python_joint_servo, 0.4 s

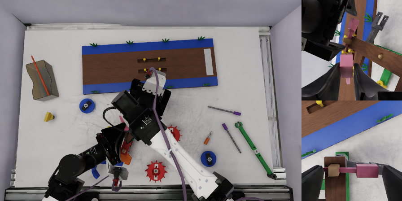R joints 45 130 125 -63 40 57, 422 -11 141, 66 -25 -71, -34 -94 1, 75. L joints -27 66 29 26 33 61, 299 79 193, 49 -86 -17, -57 -16 -81, 14. Camera 310 -6 841, 13 -1 -99, 0 -100 1
right.servo_j([0.779, 2.268, 2.175, -1.100, 0.693, 0.986])
right.gripper.move(0.075)
left.servo_j([-0.470, 1.146, 0.508, 0.446, 0.570, 1.059])
left.gripper.move(0.014)

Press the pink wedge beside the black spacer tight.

right.servo_j([0.780, 2.275, 2.192, -1.118, 0.692, 0.995])
left.gripper.move(0.000)
